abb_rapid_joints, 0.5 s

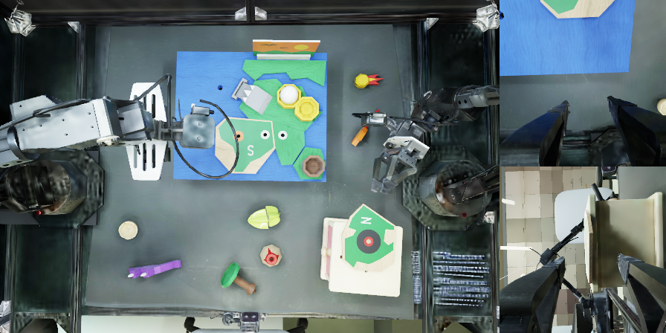R joints -70 17 63 -125 -95 98, 0 -280 118, -83 56 -2, 2 -1 -100, 49. L joints 14 -9 9 1 84 14, 95 156 235, 4 -10 -99, -100 0 -4, 35. Camera 6 -14 861, 5 2 -100, 0 -100 -2
T_ROB_R: MoveAbsJ [-70.0,16.7,62.7,-124.8,-95.4,98.1], vmax, fine, tool0;
T_ROB_R: g_MoveTo 49.3;
T_ROB_L: MoveAbsJ [14.4,-9.1,8.7,1.4,83.6,14.1], vmax, fine, tool0;
T_ROB_L: g_MoveTo 35.3;

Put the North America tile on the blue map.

T_ROB_R: MoveAbsJ [-66.5,19.8,65.1,-121.6,-93.0,94.7], vmax, fine, tool0;
T_ROB_R: g_MoveTo 49.6;
T_ROB_L: MoveAbsJ [14.3,-9.6,8.8,1.5,83.6,14.0], vmax, fine, tool0;
T_ROB_L: g_MoveTo 35.1;
